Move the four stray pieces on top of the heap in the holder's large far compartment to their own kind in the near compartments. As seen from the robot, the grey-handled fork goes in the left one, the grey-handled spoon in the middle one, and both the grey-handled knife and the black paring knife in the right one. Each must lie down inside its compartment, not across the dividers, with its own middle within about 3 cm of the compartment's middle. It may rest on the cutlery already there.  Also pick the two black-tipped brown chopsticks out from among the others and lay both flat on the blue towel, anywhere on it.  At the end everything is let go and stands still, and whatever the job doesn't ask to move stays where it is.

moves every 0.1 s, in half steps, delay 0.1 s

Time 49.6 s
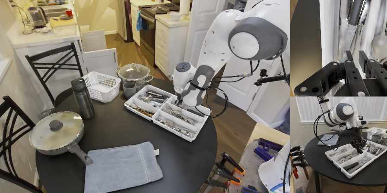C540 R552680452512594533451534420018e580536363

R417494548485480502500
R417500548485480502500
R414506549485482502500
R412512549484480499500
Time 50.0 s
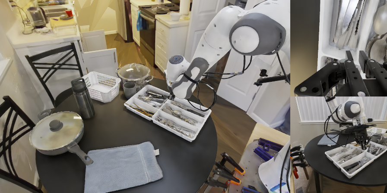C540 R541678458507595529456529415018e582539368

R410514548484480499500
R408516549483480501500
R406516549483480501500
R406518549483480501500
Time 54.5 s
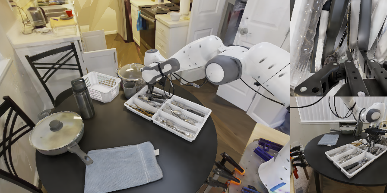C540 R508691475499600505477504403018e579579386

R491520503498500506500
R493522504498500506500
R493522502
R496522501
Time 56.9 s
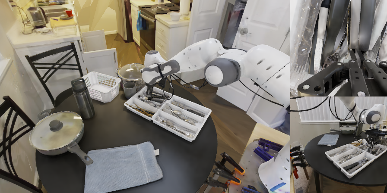C540 R507693476496600504477503403000e579581387

R501516498
R501516498
R501516498
R501516498
R501516498
R501516498
R501514498
R501514498
R501516498
R501516498
R501514498
R501514498
R501514498
R501514498
R501514498
R499514498500500500514
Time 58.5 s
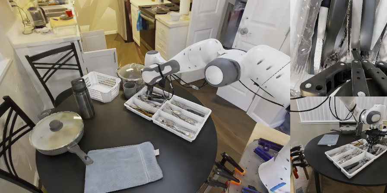C540 R507693476496600504477503403000e580582387

R496514499500500500511
R498516499500500500508
R501514502
R501512502
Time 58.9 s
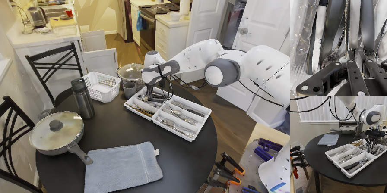C540 R507695475496600503477502403011e579583387

R498500506
R499498504
R499498504
R499498504502500501489
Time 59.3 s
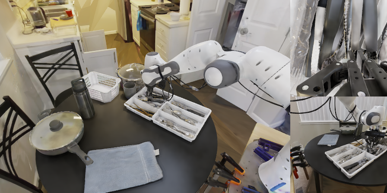C540 R507695475496600503477502403010e579583387

R499498504502500501489
R499498504502500501491
R499498504502500501491
R499498504502500501491
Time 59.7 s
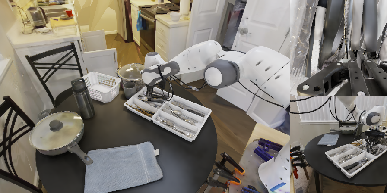C540 R507695475496600503477502403009e579583387

R499498504
R499498504
hold
hold
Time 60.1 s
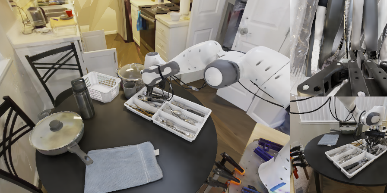C540 R506695475496600504477502403009e580583387

hold
hold
hold
hold
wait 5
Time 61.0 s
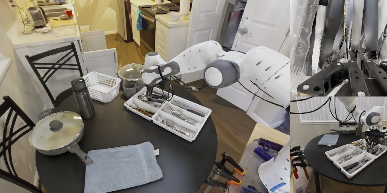C540 R506695476496600504477503403009e580583387

hold
R499492498501500504491
R495486494503500509491
R490478497504500514491
R485472500503500518491
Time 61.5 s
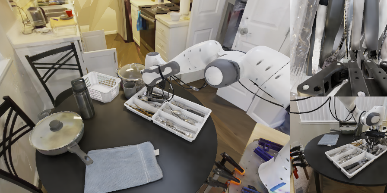C540 R506695476493600505477503403009e580582388

R490442497502500513491
R496414493500498508491
R512396468497500503491
R523386444494502500491
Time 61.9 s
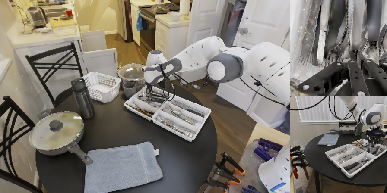C540 R504686478487599509475505403009e582574387

R541412414492508498491
R556444391491512495491
R566470378491516495491
R560484397491514495491
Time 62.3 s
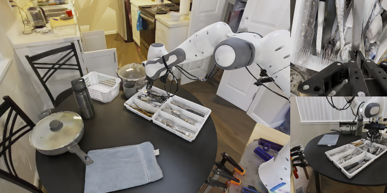C540 R506679471488599508472504404009e584562385

R563486396491514495491
R565482396493516496491
R568480391493518496491
R557478409495516496491
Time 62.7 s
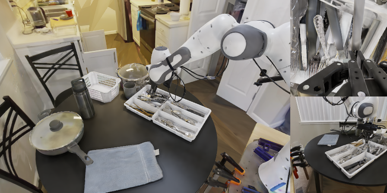C540 R513680458489599506466502406008e586550381

R561476408495516496491
R564474406495518496491
R572476401495520494491
R562476419497516495491
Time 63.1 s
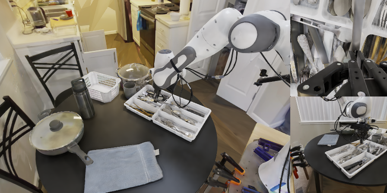C540 R517680448490599505461501408008e587544377

R563476417497516495491
R566476413497518497491
R571476404495520496491
R561476422497518497491
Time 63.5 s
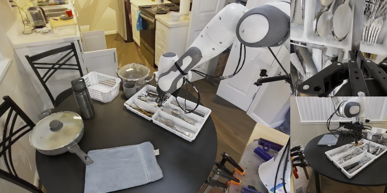C540 R523680438492600504456500410008e589537373

R564476421497518495491
R565474417497520495491
R570476406497522495491
R559476424497518497491
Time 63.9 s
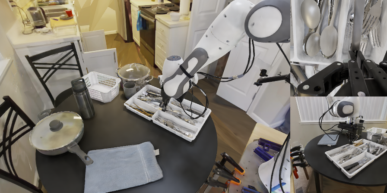C540 R529679427493600504450500413008e590532368

R560486424497518497491
R562498425497520497491
R558502432499518498491
R549520448499514498491
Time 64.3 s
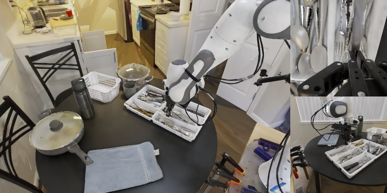C540 R534681417494600503445499416008e591529365

R538530465499510498491
R529534480501510498491
R523528492501508498491
R518530495501508498491
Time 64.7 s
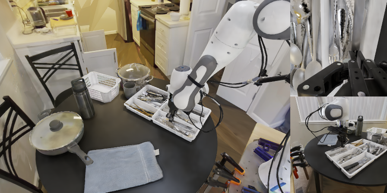C540 R537686413495600503444499417008e590529365

R515528498499508498491
R515528500499508498491
R513524504501506498491
R511522505501506498491
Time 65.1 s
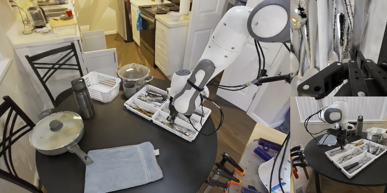C540 R538690412495600502444499417008e588532366

R510522507501506498491
R510522507501506498491
R510522507501506498491
R509518505499506496491
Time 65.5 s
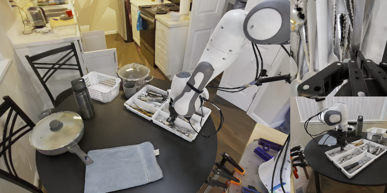C540 R538692413494600503443499418008e587533367

R510516503499506496492
R510516503499506496491
R510516503499506496491
R510516501499506496491
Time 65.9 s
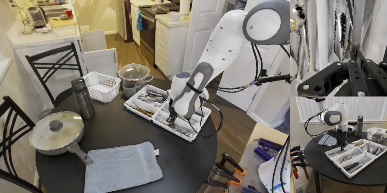C540 R538692413494600503443499418008e587533367

R510516501499506496492
R510516501499506498520
R510516501499506498520
R510516501499506498519
R512514502499506498510
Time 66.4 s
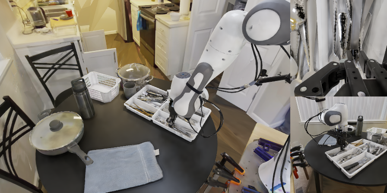C540 R538693413494600503443499418027e587534368

R510510503
R510508501
R508506500
R505504497
